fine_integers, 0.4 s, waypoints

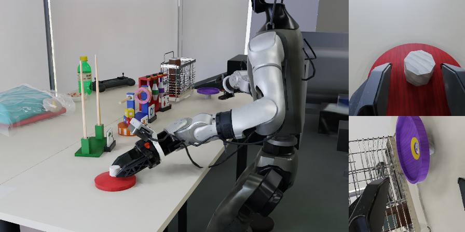R 243 -363 53, 65 -65 -40, -28 29 -92, 57. L 263 419 30, 66 65 -38, 71 -71 1, 41. Camera -159 1178 400, 34 -90 -27, -93 -35 0
24343,-36282,5314,-8842,21495,-14024,5722,26302,41917,2956,-21353,-8892,-14302,4149

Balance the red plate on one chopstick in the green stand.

24340,-36288,5318,-8853,21482,-14049,5778,26704,42198,2872,-21340,-8803,-14347,4120
